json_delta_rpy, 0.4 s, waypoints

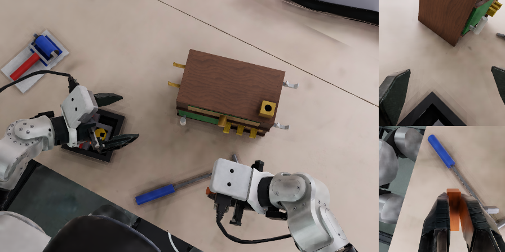R 197 -49 90, -30 60 -74, 95 28 -15, 13. L 233 161 52, 68 -61 -39, -55 -79 27, 82. Camera 146 -27 832, 17 10 -98, 50 -87 0

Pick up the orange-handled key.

{"right": {"position": {"x": -10.5, "y": 47.2, "z": 52.9}, "rotation": {"roll": 18.1, "pitch": 3.5, "yaw": -7.8}, "grip": 0.00}, "left": {"position": {"x": 0.0, "y": -0.2, "z": 0.2}, "rotation": {"roll": -0.1, "pitch": 0.0, "yaw": 0.0}}}
